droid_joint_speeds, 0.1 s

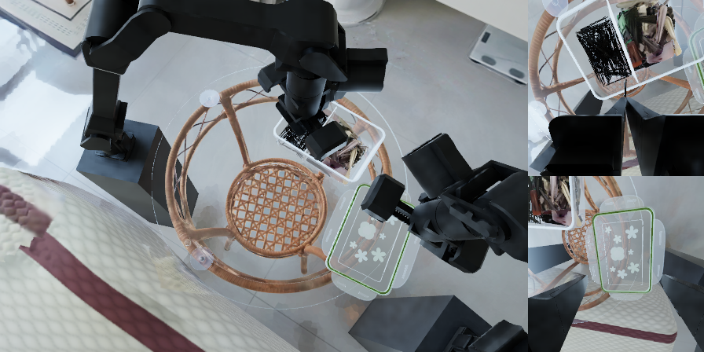R joints -15 76 60 -65 -2 63, 104 -176 130, 4 16 -99, 1 -99 -16, 86. L joints 10 115 102 -77 0 -34, 181 64 123, 0 0 -100, -45 -89 0, 0. Camera -114 -41 721, 29 17 -94, 51 -86 0

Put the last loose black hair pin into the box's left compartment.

[0.00, 0.00, 0.00, 0.00, 0.00, 0.00, 0.00, 0.01, 0.00, -0.01, 0.01, 0.00, 0.01, 1.00]
